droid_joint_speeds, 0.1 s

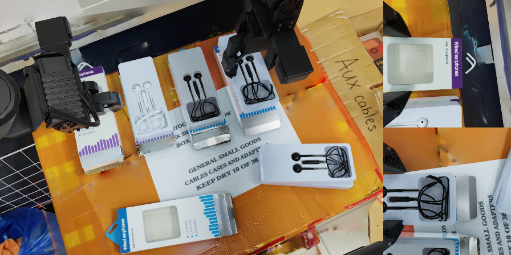R joints 66 -153 -46 -73 4 -50 48, 488 -158 54, 0 0 -100, 0 100 0, 71. L joints -98 47 -107 -104 150 27 63, 490 166 43, 31 0 -95, 0 -100 0, 80. Camera 164 54 698, 34 -10 -94, -28 -96 0

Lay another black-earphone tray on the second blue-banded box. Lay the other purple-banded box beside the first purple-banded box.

[0.10, -0.03, 0.01, 0.04, 0.09, 0.05, -0.10, 0.71, 0.11, -0.03, -0.03, 0.04, -0.15, -0.06, -0.09, 0.63]
